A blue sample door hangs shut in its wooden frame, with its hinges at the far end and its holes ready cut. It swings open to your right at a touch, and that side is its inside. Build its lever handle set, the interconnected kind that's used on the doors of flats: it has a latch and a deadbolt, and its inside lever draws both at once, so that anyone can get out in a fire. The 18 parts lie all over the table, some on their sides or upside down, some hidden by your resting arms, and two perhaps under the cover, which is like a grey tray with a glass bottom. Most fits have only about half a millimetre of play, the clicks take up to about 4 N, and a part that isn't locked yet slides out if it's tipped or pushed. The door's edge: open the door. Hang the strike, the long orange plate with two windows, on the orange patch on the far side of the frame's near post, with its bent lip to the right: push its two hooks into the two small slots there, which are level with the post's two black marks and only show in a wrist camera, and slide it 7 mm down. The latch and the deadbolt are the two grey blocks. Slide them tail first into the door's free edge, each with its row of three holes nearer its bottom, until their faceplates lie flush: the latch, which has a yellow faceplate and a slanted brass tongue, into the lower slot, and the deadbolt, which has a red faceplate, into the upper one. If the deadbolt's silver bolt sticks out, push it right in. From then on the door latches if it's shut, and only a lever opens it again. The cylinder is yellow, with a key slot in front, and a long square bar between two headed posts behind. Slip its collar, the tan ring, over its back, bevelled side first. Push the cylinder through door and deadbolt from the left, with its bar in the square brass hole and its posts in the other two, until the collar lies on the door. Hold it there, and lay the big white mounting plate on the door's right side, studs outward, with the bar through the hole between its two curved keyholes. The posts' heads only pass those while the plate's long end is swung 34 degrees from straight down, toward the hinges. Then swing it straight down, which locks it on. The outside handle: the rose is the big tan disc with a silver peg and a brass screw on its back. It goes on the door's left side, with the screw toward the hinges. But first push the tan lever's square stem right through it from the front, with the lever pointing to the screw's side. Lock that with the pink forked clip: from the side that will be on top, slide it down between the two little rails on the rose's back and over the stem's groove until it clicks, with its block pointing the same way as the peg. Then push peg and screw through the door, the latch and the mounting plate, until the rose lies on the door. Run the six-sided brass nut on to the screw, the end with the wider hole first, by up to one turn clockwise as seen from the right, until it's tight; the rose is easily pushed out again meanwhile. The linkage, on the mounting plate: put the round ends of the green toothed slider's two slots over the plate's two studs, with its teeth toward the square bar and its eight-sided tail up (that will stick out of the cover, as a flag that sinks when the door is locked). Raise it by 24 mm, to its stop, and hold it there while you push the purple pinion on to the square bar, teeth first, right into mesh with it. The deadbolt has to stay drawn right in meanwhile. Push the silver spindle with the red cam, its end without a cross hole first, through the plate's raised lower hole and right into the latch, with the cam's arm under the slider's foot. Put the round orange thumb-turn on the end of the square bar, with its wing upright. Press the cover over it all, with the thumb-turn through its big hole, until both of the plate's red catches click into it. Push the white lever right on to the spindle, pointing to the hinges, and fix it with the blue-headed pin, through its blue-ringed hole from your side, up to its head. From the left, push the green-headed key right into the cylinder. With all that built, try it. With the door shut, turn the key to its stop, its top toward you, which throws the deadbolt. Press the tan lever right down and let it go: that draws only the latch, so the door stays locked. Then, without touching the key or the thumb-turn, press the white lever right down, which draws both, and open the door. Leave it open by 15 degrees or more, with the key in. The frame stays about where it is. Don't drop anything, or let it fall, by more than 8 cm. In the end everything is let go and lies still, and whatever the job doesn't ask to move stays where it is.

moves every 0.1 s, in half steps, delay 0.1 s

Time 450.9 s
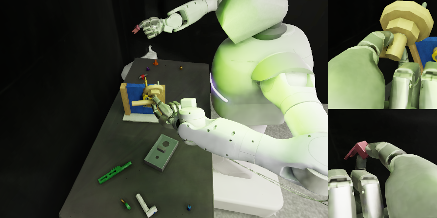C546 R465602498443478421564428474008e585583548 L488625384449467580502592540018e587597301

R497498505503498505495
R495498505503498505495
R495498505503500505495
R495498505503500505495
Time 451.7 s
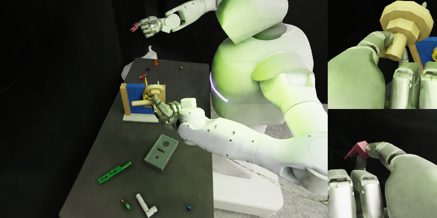C546 R463601500446477419569434472008e583582548 L488625384449467580502592540018e587597301

hold
hold
hold
L503504513
L504508524
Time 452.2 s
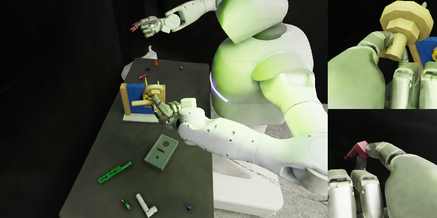C546 R463601500446476419570435472008e583582548 L488625385449467580502592539018e587598301

L503508528
L502504517
L502504517
L503506521
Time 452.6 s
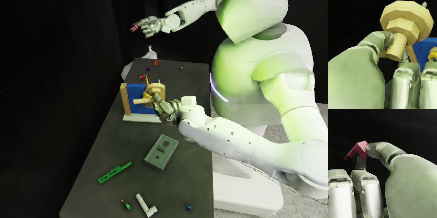C546 R463601500446477419570435472008e583582548 L489627389449467580502592539018e586605302

L504506526
L503506528
L504506526
L504506526
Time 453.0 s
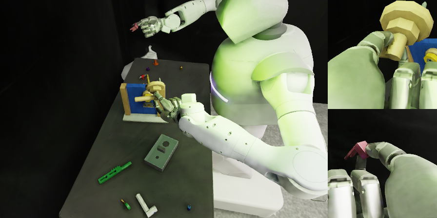C546 R463601500446477419570435472008e583582548 L490628394449467580502592539018e585611303

L503508528
L505508528
L505506526e490518508
L504506526e487516509
